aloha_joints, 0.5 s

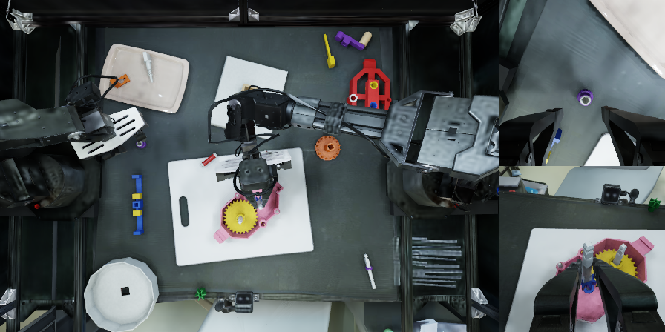R joints -18 34 -9 55 99 -125, -48 -35 134, -89 -16 -43, -17 99 -2, 10. L joints 26 -16 53 1 51 -95, 91 275 59, 0 0 -100, 49 -87 0, 45. Camera 15 -8 701, 3 -1 -100, 0 -100 1
[0.462, -0.279, 0.921, 0.018, 0.897, -1.652, 0.73, -0.314, 0.601, -0.152, 0.956, 1.734, -2.185, 0.16]

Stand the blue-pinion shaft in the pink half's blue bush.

[0.462, -0.279, 0.921, 0.018, 0.897, -1.652, 0.75, -0.304, 0.629, -0.163, 0.978, 1.730, -2.215, 0.00]
